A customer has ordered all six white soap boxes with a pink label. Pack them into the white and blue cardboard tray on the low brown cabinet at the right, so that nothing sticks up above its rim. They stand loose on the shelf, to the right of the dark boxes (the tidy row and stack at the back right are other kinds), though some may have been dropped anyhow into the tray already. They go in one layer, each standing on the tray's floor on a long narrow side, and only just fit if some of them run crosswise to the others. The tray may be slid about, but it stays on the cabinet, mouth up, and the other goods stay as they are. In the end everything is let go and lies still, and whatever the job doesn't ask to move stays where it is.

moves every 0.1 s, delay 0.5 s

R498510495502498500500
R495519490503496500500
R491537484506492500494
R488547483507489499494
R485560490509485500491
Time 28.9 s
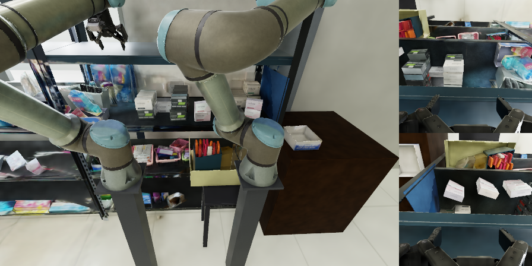C533 R572538494497588548400500492088 L406539482498588547400501494087

R482564499509483501500
R481567513509480503494
R480564521509479503500
R479561531508477504500
R478560535507477505500
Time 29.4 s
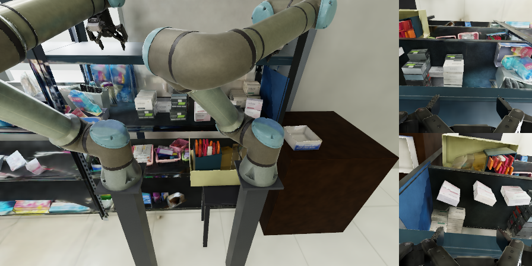C533 R570550489492585553401501484082 L406539482498588547400501494087

R478558539506476506500
R479556539505476506500
R481549536504479505500
R483542531503481504500
R488528524503487503500
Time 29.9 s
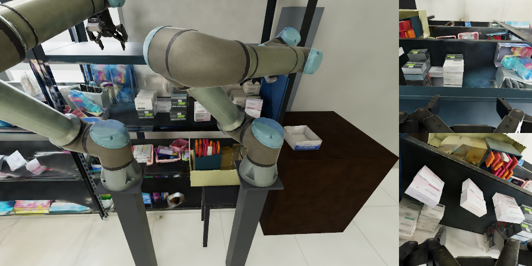C533 R560582497469575558413502451075 L406539482498588547400501494087

R491520518502490502500
R496509509501495501500
R499504504
hold
hold
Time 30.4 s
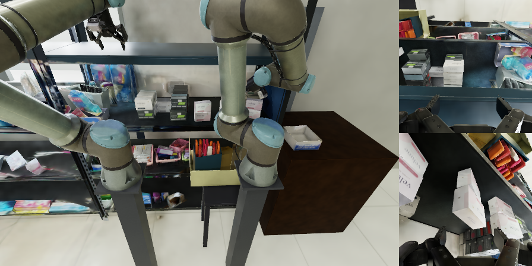C533 R551604512445568548434500425075 L406539482498588547400501494087

hold
R496506502
R491513502
R488517502
R490515501
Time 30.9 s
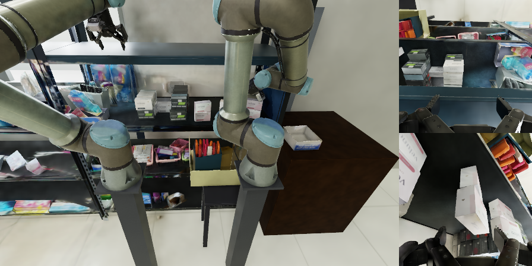C533 R550608516441567545439500421075 L406539482498588547400501494087

R494509501500501500460
R497504500500501500460
R499500500500500500460
R500500499500500501460
R500500499499500500460
R500499500500500500465
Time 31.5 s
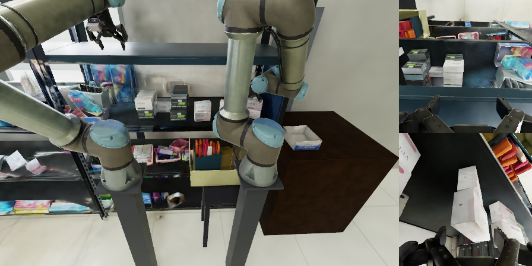C533 R547613517441567546439501421075 L406539482498588547400501494087

R499499500500500500466
R500499500500500500466
R500500500500500500466
hold
hold
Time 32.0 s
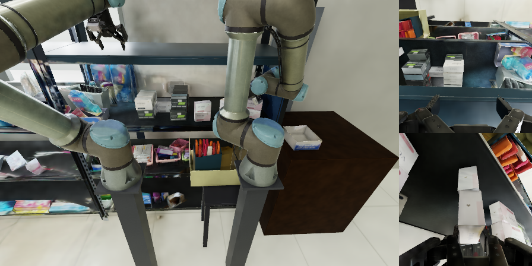C533 R546614517441566546439500421034 L406539482498588547400501494087

hold
R501494500
R501488500
R504486497500501500490
R507489495500502500490
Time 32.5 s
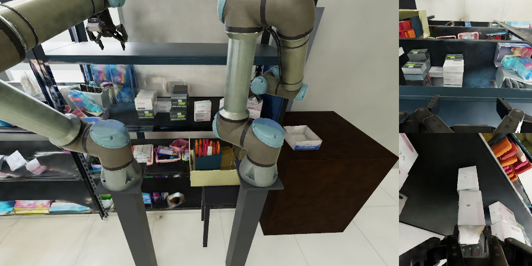C533 R546614517441567546439500421034 L406539482498588547400501494087

R519494487501505500490
R528498480501507500490
R545503470501511500490
R555506464500513500490
R564511460499514500490
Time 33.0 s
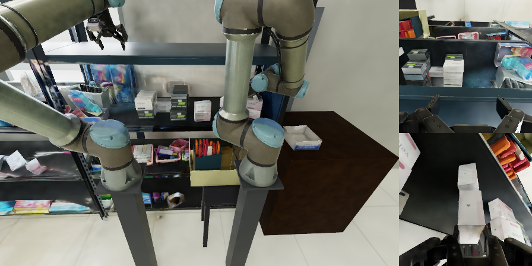C533 R546610516441567546439500421034 L406539482498588547400501494087

R565514459499514500490
R565516460499514500490
R565517460500514500490
R565518462499514500490
R566518462499514501490
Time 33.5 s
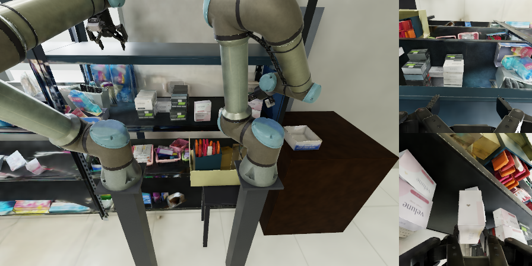C533 R565610505449566555427501431034 L406539482498588547400501494087

R567519467499515501490
R570519471500515500490
R573520484500516500490
R575520494500517500490
R571522512500518500490
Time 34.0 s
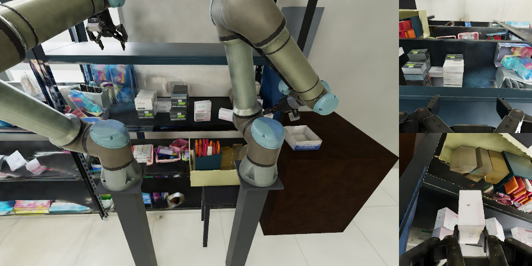C533 R595617487462567564414500449034 L406539482498588547400501494087

R567524522500518500490
R551525529501514500490
R540524528501511500490
R521523519500506500490
R511522511500504501490
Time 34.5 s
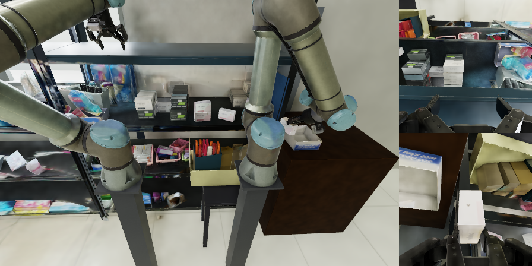C533 R628626479480567572404500473034 L406539482498588547400501494087

R502514503
R501506501
hold
hold
hold
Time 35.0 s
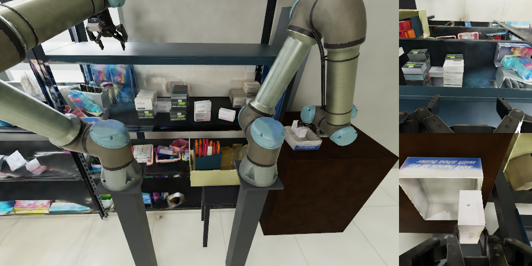C533 R648637489494567574400500491034 L406539482498588547400501494087

hold
R500503500
R499506501499499500490
R499512501
R499515501
R500517499
R499517498
R498517498
R497518497
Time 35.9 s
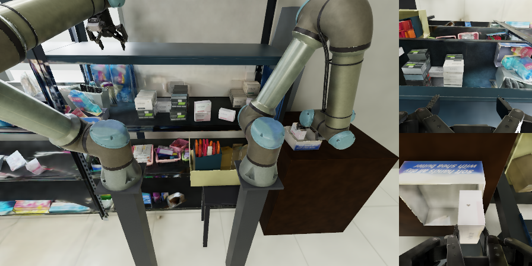C533 R648641490494567574400500492034 L406539482498588547400501494087

R497517497
R497518497
R497513498
R498509499
R499503499500500500514
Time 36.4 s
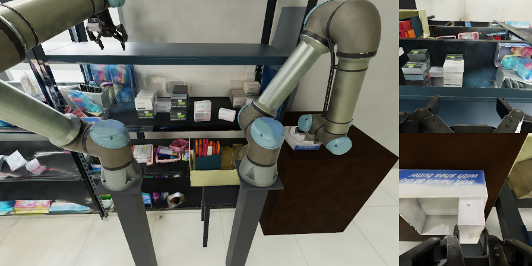C533 R648648490493567574400500491034 L406539482498588547400501494087

R499502500500500500513
R499500500500500500513
R499500500500500500508
hold
hold
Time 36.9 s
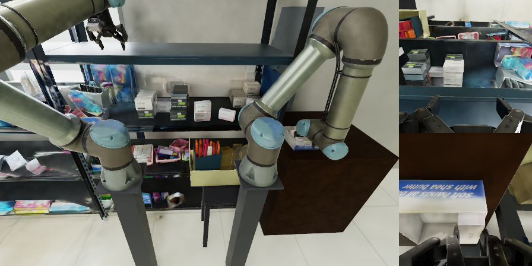C533 R647654489493567574400500491034 L406539482498588547400501494087

hold
hold
R500490500
R500479500
R490472499500497500500
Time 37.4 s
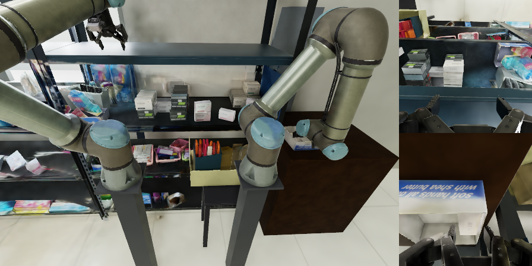C533 R647654489494567574400500491047 L406539482498588547400501494087

R481475498500495500500
R462478495500489500500
R450479493500486500500
R437480492500482500507
R433481493500482500507
R430483497500480500510
R429484501500480499500
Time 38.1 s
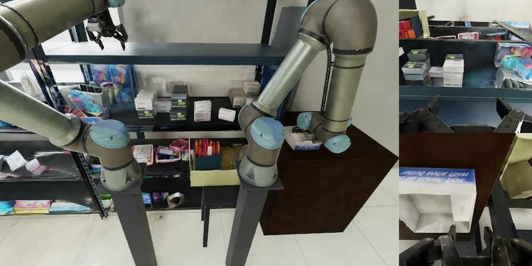C533 R642645488490567574401499487047 L406539482498588547400501494087

R430485511500479499507
R431485517500480500500
R434485526500480500500
R437485529500480500500
R438486533500481500500
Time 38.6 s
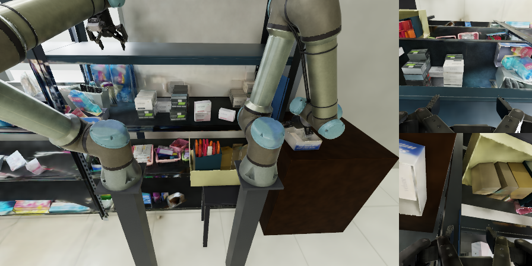C533 R614636486470567568408499460055 L406539482498588547400501494087

R438486533500481500500
R438486534500481499500
R438486535500481499500
R445488532500483500500
R451490528500485500500
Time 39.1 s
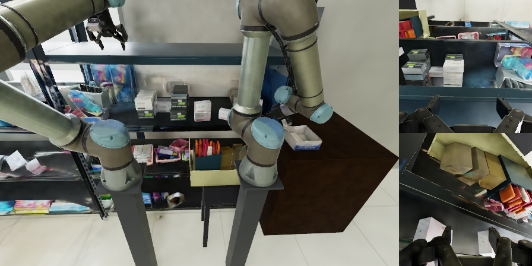C533 R582629495450567555426499433061 L406539482498588547400501494087

R465493521500489500500
R474495516500492500500
R489498508500496500500
R496499504
hold
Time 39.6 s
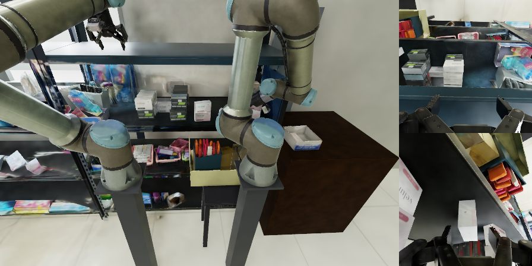C533 R555623510437567538448500415061 L406539482498588547400501494087

hold
hold
hold
R496508503
R492516505
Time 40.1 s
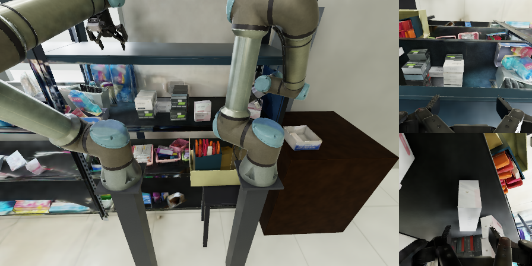C533 R546622515433567532456500410061 L406539482498588547400501494087

R490520505
R490517504
R494510502500500501460
R496504501500500501460
R499500499500500501460
R499499499500500500460
R500499499500500500466
R500500499500500500466
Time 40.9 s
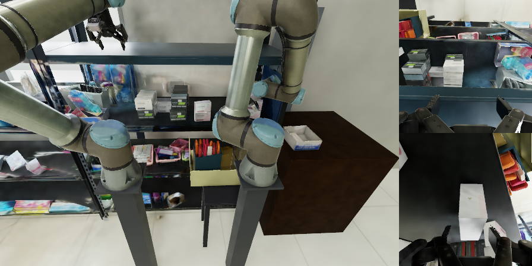C533 R544628517433567532457500410060 L406539482498588547400501494087

R500500499500500500466
hold
hold
R500494500
R501489500
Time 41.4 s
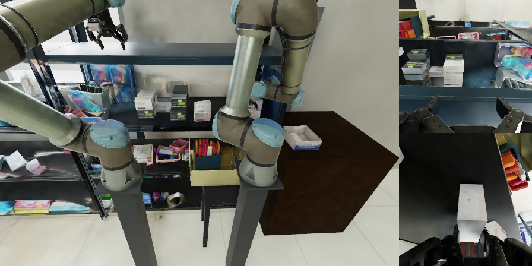C533 R543628517433567532457500410034 L406539482498588547400501494087

R504486499500501500490
R507488498
R518490491500505500490
R526491485500507500490
R543494475500511500490
R553496470500513500490
R563499465500516500490
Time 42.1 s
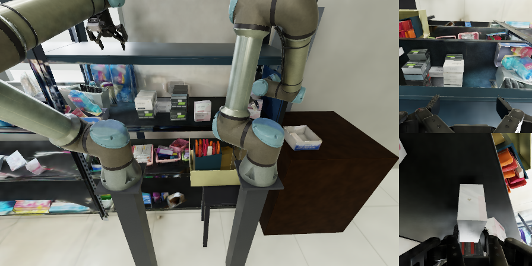C533 R544625516433567532456500410034 L406539482498588547400501494087

R564500464500517500490
R566502463500517500490
R566502463500517500490
R567504464500517499490
R567505465500517499490
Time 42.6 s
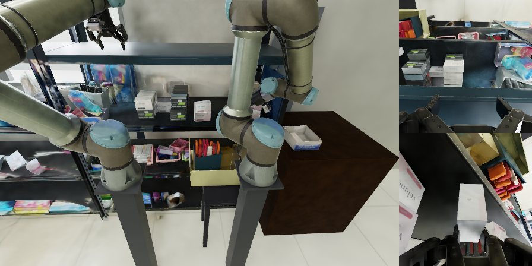C533 R561622507439567542443500418034 L406539482498588547400501494087

R568507468500517500490
R568508470500518500490
R572510480499519500490
R574511489499519499490
R575512505500519500490
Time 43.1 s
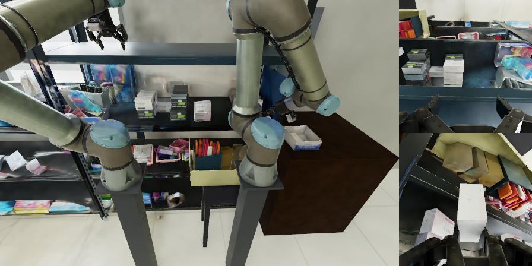C533 R591623491453567557423500436034 L406539482498588547400501494087

R574512514501519500490
R570513524501519500490
R566514527500518500490
R551516525500514500490
R541518520500511500490
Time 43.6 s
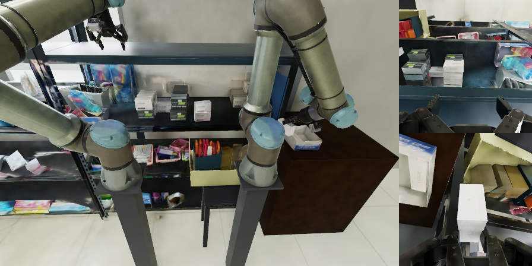C533 R624627481472568568408500461034 L406539482498588547400501494087

R523519512501506500490
R513519507501503500490
R503512502
R502505501
hold
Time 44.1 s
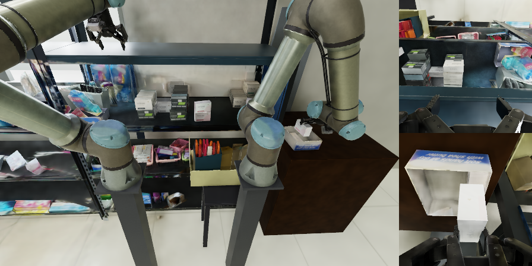C533 R653634491491567573401501487034 L406539482498588547400501494087

hold
hold
hold
R500504501
R499508502500500499490
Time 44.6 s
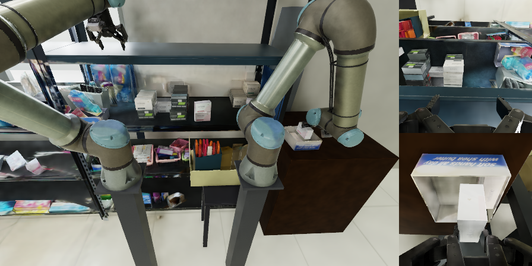C533 R657640494494567574400501491034 L406539482498588547400501494087

R499513502
R499515501
R498517499
R497517498
R496517497
R497517497
R496517497
R496517497
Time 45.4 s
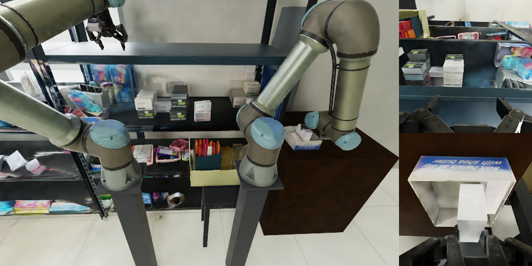C533 R657644494495567574400502491034 L406539482498588547400501494087

R497512497
R499508498
R499503499500500500514
R499501500500500500513
R499500500500500500513
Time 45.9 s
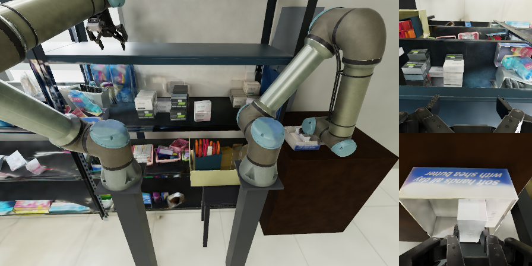C533 R656651493495567574400502491034 L406539482498588547400501494087

R500500500500500500508
hold
hold
R499488500
R499477500
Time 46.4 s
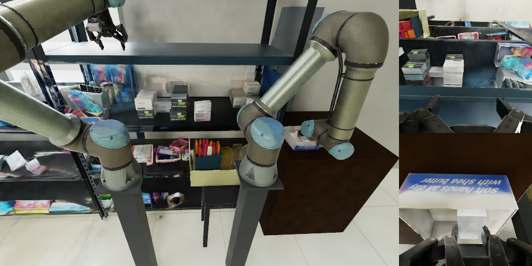C533 R655654493495567574400502491039 L406539482498588547400501494087

R490465498497503500500
R481464495494507501500
R464458492490512502507
R456454490488515502507
R446451489486519503514
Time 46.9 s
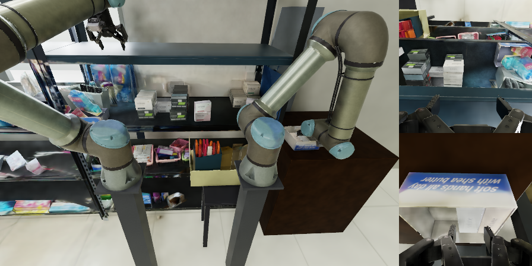C533 R655654493495567574400502491047 L406539482498588547400501494087

R444452489485521504508
R444455495487523505514
R446457501490525504507
R450464512496528501514
R453468520500531498507
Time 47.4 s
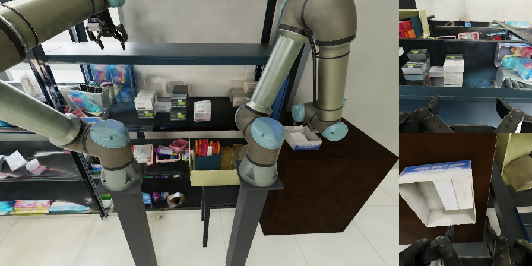C533 R642634490504576565400499507054 L406539482498588547400501494087

R457477529507533493507
R458481533511533490500
R459491537516532484500
R460495539519530480500
R465500538517526478500
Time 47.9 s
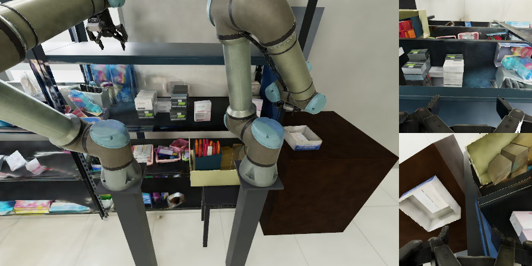C533 R618614490522585547411498545072 L406539482498588547400501494087

R471500535514522480500
R477501531507519486500
R479500528505518490500
R481498527501519496500
R480497527500519498500
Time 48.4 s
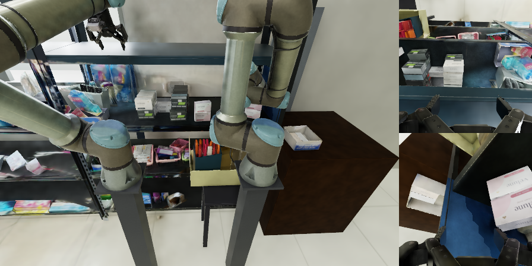C533 R599608506562565543444499583075 L406539482498588547400501494087

R484495523499517501500
R487493518499513502500
R494495510500507502500
R497497505
hold
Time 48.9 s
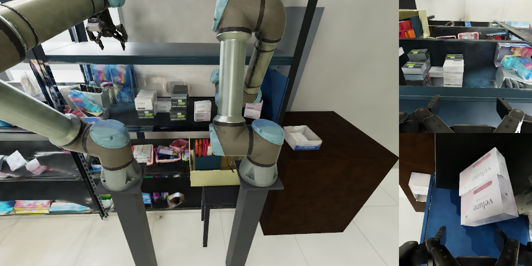C533 R588608519584549525472499596075 L406539482498588547400501494087

hold
hold
R504508498
R509516497499501499500
R512520496
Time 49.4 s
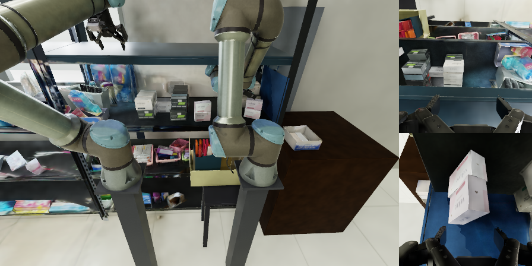C533 R584607525585550512486499599075 L406539482498588547400501494087

R511518497
R507510498500500500460
R503505499500500500460
R500500500500500500460
R500499500500500500460
R500499500500500500460
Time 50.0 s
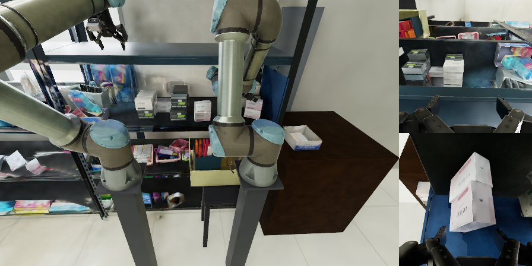C533 R587612525586550511487500599075 L406539482498588547400501494087

R500499500500500500465
R500499500500500500466
R500499500500500500466
hold
hold
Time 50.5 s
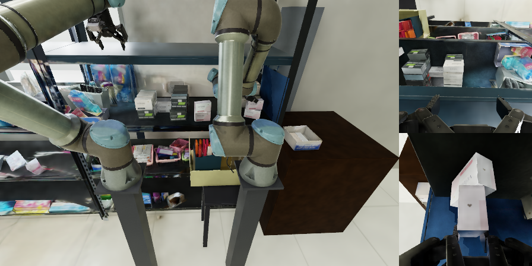C533 R588614524586550511487500599034 L406539482498588547400501494087

R500494500
R500490499
R501488496
R502491493500498500490
R505496481499496500490
R508500472499494500490
R512503460498493501490
R514505454498492503490
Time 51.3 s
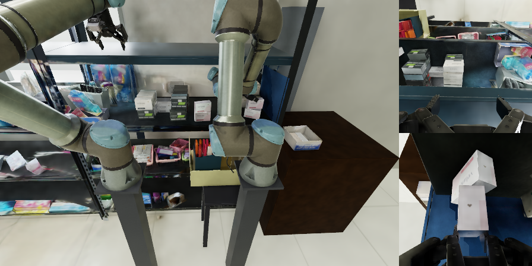C533 R588611524586550511487500599034 L406539482498588547400501494087

R517504447495492507490
R520502444493492510490
R527497445489491514490
R533493448487490517490
R541492462487488516490
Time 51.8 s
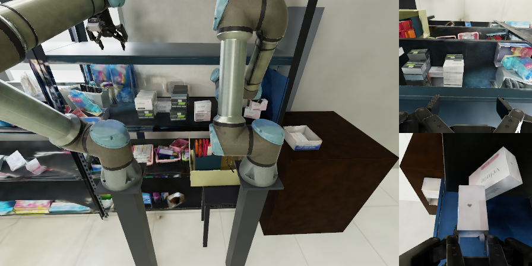C533 R591610515585550516481501598034 L406539482498588547400501494087

R545494474488486513490
R554500490491480510490
R561502497493476508490
R567510506499469505490
R567514510503466502490
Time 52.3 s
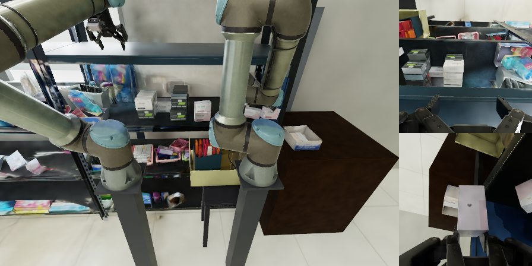C533 R603610488570569519464510593034 L406539482498588547400501494087

R563523514510463499490
R559527514514463498490
R552532514518463498490
R549532513519464499490
R542533511519466500490
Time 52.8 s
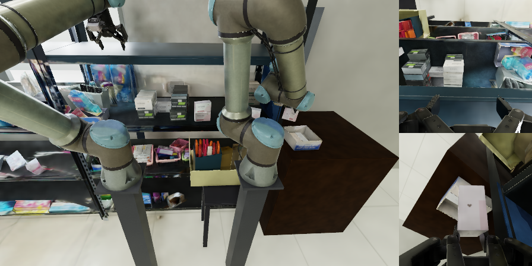C533 R629611485550580534431513572034 L406539482498588547400501494087

R538533509518468501490
R529531506515475501490
R524529505512481501490
R512525503506489501490
R507523502503494501490
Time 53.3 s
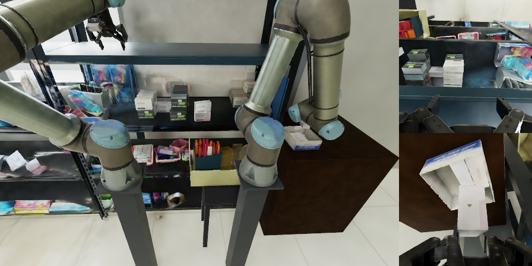C533 R654624492519566573403503523034 L406539482498588547400501494087

R501513500
R501506500
hold
hold
hold
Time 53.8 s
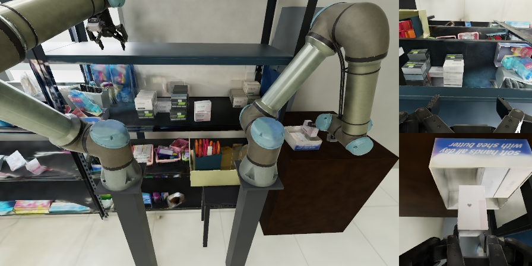C533 R665637495492550586400500490034 L406539482498588547400501494087

R501503499
R501506498
R501512499
R500515500
R499518499
R498517499
R498518498
R497518498
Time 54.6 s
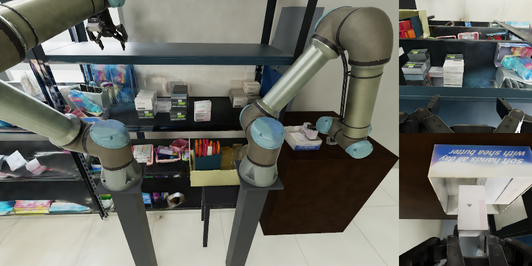C533 R666641494491550586401499489034 L406539482498588547400501494087

R496518497
R496518497
R497514498
R498509499
R499503499500499500514
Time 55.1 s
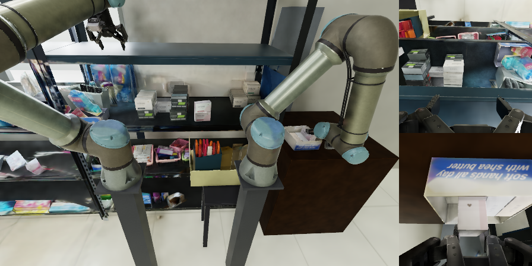C533 R665648494491550586401500489034 L406539482498588547400501494087

R499502499500499500513
R500501500500500500513
R500500500500500500508
hold
R498501500
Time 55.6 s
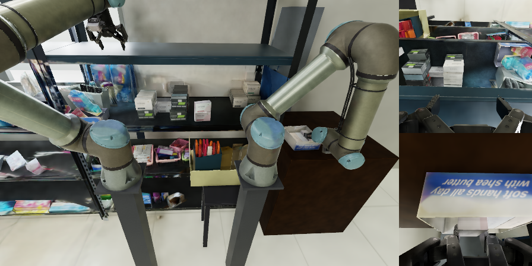C533 R664654493491550586401500489034 L406539482498588547400501494087

hold
hold
hold
hold
R500489500
